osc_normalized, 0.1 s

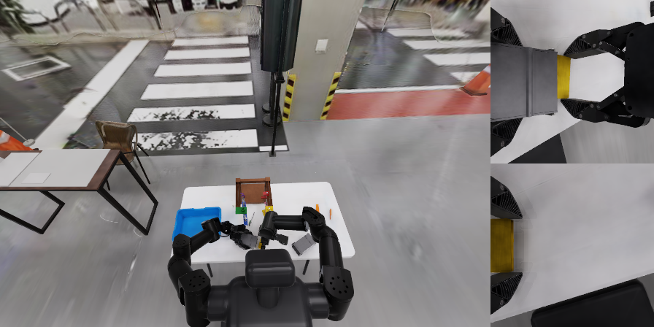R 367 -46 21, 1 5 -100, -94 33 0, 66. L 383 42 23, -18 -69 -71, -96 27 -1, 72. Camera -84 47 1376, 65 1 -76, -2 -100 -3

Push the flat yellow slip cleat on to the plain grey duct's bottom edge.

[-0.007, 0.009, -0.005, -0.007, 0.003, 0.011, 0.52, 0.000, 0.000, 0.000, 0.000, 0.000, 0.000, 0.40]
